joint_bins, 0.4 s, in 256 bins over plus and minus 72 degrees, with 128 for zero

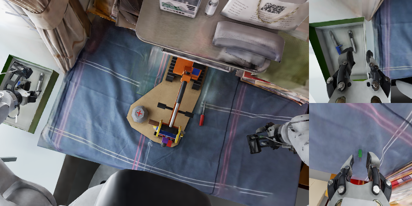R joints 22 -53 -82 -74 -69 -27 -28, 382 -391 52, -8 20 -98, 90 44 1, 37. L joints -34 -39 111 -95 -27 -11 25, 314 529 89, 47 -6 -88, -15 -99 -1, 35. Camera 218 8 1192, 16 4 -99, 27 -96 0

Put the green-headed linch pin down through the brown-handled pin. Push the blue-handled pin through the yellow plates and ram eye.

128 128 128 128 128 128 128 80 142 136 116 144 118 123 122 77
